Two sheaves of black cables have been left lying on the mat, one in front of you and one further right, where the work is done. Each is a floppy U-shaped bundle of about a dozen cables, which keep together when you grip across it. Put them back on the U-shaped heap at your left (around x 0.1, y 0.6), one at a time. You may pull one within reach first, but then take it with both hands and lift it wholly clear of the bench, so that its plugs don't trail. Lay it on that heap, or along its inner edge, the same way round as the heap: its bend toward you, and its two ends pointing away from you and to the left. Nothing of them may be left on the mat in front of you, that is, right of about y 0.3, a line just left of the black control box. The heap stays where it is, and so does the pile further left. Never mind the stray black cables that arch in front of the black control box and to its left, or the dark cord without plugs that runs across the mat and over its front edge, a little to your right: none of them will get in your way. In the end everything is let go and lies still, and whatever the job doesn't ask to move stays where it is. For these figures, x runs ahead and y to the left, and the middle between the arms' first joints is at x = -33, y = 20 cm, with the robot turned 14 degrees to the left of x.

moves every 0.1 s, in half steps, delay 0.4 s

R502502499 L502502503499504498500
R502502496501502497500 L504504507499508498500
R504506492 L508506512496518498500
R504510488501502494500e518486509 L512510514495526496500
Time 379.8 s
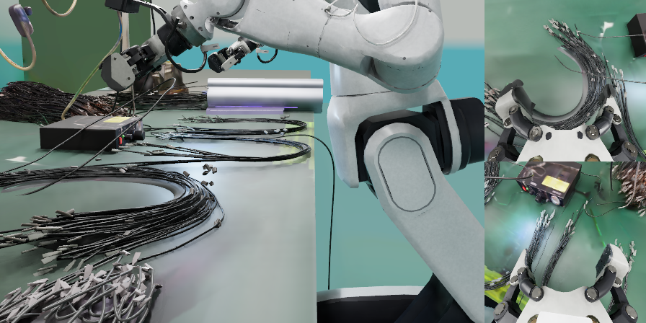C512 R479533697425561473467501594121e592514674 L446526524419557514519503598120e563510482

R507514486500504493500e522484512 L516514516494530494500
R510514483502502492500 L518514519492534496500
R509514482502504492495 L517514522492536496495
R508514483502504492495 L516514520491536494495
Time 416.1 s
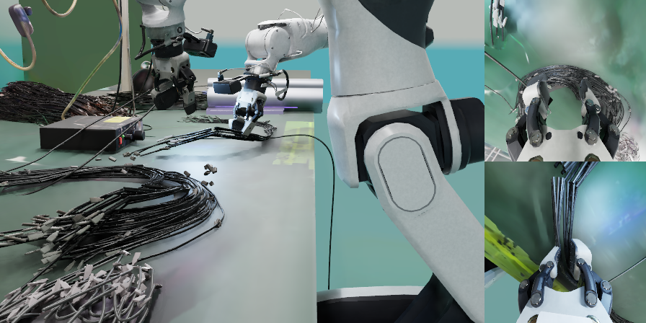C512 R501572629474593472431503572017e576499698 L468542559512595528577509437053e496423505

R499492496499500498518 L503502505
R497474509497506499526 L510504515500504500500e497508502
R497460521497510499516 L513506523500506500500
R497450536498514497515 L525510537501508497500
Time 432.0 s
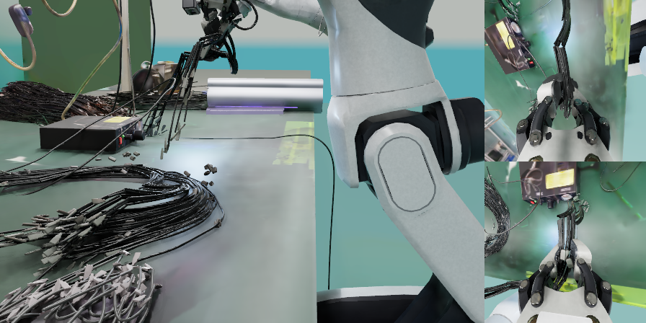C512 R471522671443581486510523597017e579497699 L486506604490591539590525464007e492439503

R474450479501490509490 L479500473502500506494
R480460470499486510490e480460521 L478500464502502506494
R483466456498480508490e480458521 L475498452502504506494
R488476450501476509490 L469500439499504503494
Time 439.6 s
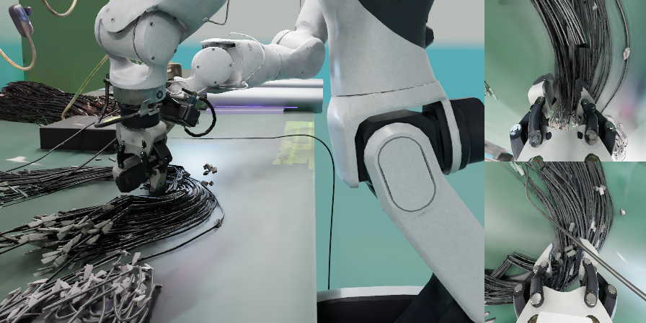C512 R443569554435574483480505598040e535517626 L462564479499597525582515446036e523452460

L510508493
L510508493
L510508493
L510508493
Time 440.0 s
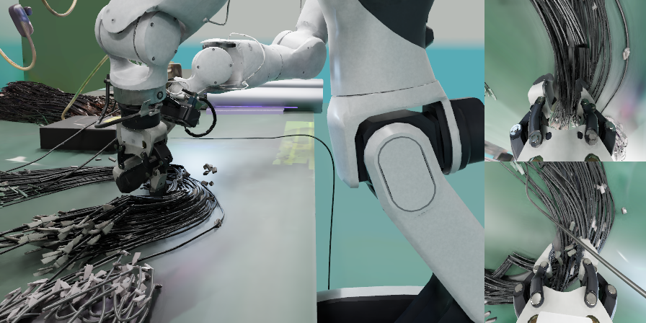C512 R443570554435574483480506598040e535517625 L463564479499597525582515445036e523452460

L510508493
L510508493
L510508493
L510508493
L510508493
L510508493
R501488502 L510496493
R499474503 L508484494
R496446508499500503506 L504454499500498500508
R494426513499500506506 L496430505503498501508
R493404519497498509508 L486408512507498503510
R495394525497498509505e503506522 L481396515506498506507
R492398527496500512506e511508512 L481400515507498507508
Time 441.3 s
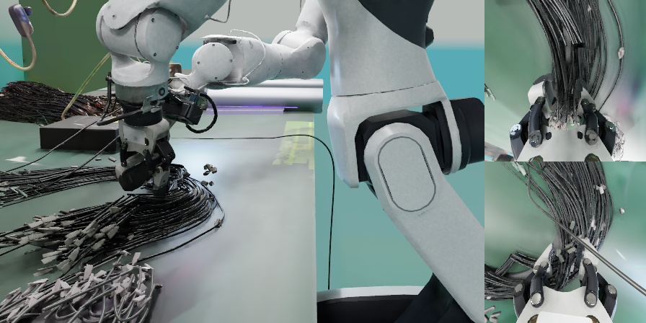C512 R444568554436575483480506598040e535517626 L464563479500597525582514445036e524451460

R498416523494500509500 L482412517509498506505
R501444519496500505500 L486438512505498504500
R496458515 L488458508
R496478508e510504493 L495480503
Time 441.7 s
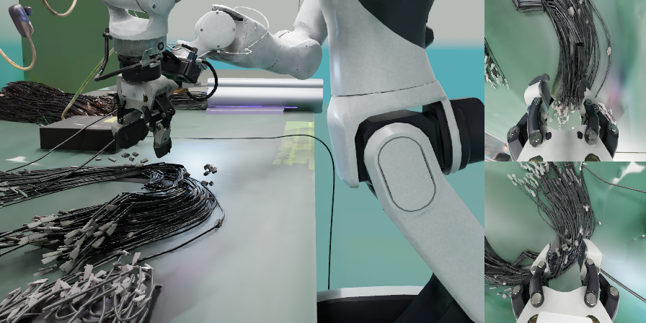C512 R443548558432571481479505598050e533517632 L463544480499596528583516447049e532446456

R495490503e512504489 L496490501
R503502498
hold
hold
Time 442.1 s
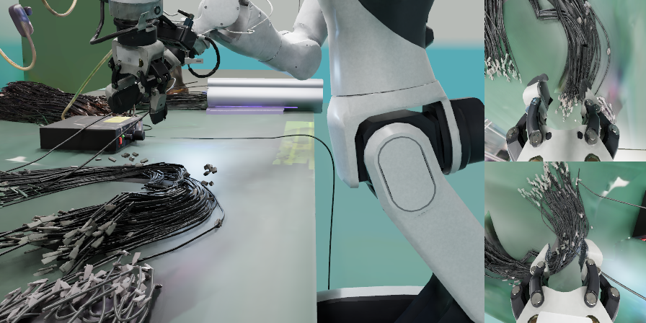C512 R443538561430568480479507597053e534518634 L461534482497595531584519449052e536444454

hold
hold
hold
hold
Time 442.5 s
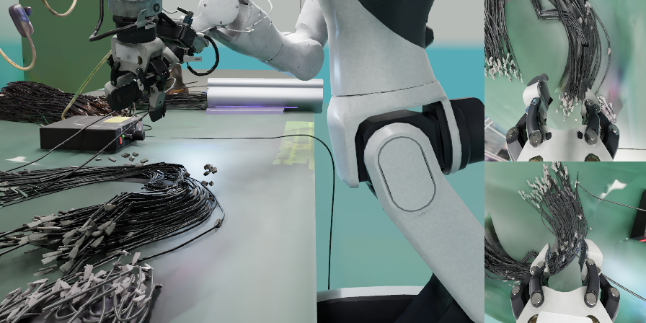C512 R443537562430568480479507598053e535518632 L461533482497595531584519449052e536444454

hold
hold
hold
hold
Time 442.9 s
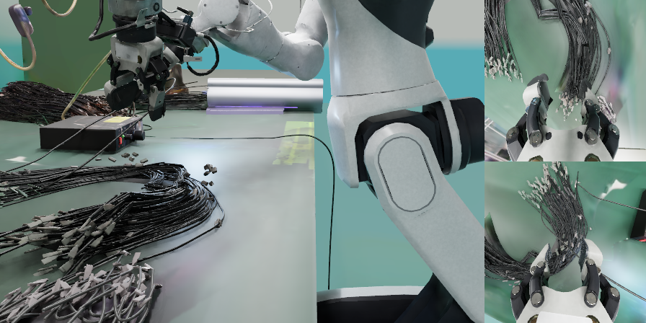C512 R443537562430568480479507598053e535518632 L461533482497595531584519449052e536444454

hold
hold
hold
hold
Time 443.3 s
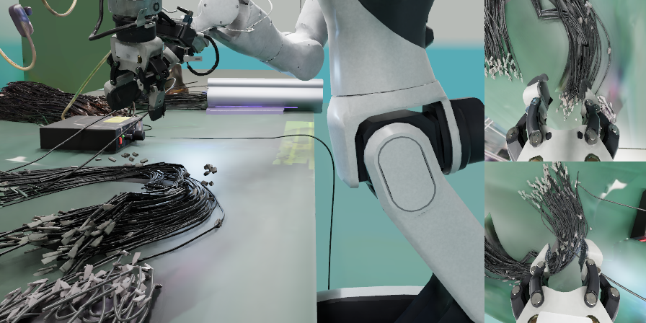C512 R443537562430568480479507598053e535518632 L461533482497595531584519449052e536444454

done
